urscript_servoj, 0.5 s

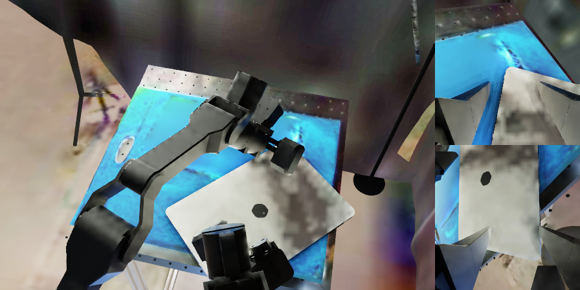R joints 49 128 95 -22 10 70, 384 159 41, 50 32 -80, -26 -83 -49, 69. L joints 6 151 130 -31 19 1, 647 258 28, 62 -27 -74, -12 -96 25, 68. Camera 146 2 762, 47 39 -79, 63 -78 -1
servoj([0.8616, 2.2387, 1.6663, -0.3792, 0.1737, 1.2160]) # right
rq_move(51) # right
servoj([0.0997, 2.6316, 2.2698, -0.5331, 0.3320, 0.0172]) # left
rq_move(53) # left

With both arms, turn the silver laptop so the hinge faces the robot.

servoj([0.8706, 2.2427, 1.6651, -0.3754, 0.1651, 1.2354]) # right
servoj([0.0730, 2.6240, 2.2590, -0.5095, 0.3358, 0.0063]) # left
rq_move(51) # left
